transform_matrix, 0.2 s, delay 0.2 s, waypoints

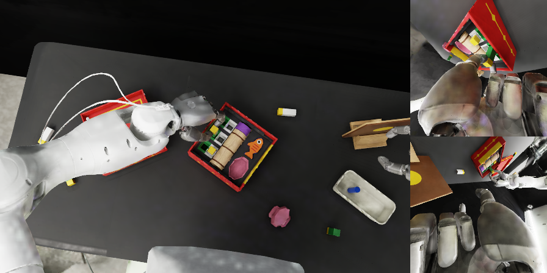R 454 -332 238, 15 62 -77, -97 23 0, 47, tips -54 -66 198, -50 -123 198, -26 -77 96, -8 -80 90, 10 -87 79. L 456 61 97, -10 -37 -93, 93 -35 4, 15, tips -44 84 190, -43 107 192, -25 79 99, -6 81 93, 14 87 84. Camera 257 46 1030, 19 3 -98, 18 -98 0
right matrix: -0.180 -0.973 0.146 0.454 -0.746 0.232 0.624 -0.332 -0.641 0.004 -0.767 0.238; gripper: 0.047; thumb: -0.054 -0.066 0.198; index: -0.050 -0.123 0.198; middle: -0.026 -0.077 0.096; ring: -0.008 -0.080 0.090; little: 0.010 -0.087 0.079
left matrix: 0.342 0.935 -0.097 0.456 0.861 -0.353 -0.367 0.061 -0.377 0.042 -0.925 0.097; gripper: 0.015; thumb: -0.044 0.084 0.190; index: -0.043 0.107 0.192; middle: -0.025 0.079 0.099; ring: -0.006 0.081 0.093; little: 0.014 0.087 0.084

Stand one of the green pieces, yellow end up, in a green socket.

right matrix: -0.180 -0.973 0.147 0.454 -0.745 0.233 0.625 -0.332 -0.642 0.003 -0.766 0.238; gripper: 0.049; thumb: -0.053 -0.067 0.198
left matrix: 0.346 0.933 -0.098 0.456 0.859 -0.357 -0.368 0.059 -0.378 0.043 -0.925 0.086; gripper: 0.000
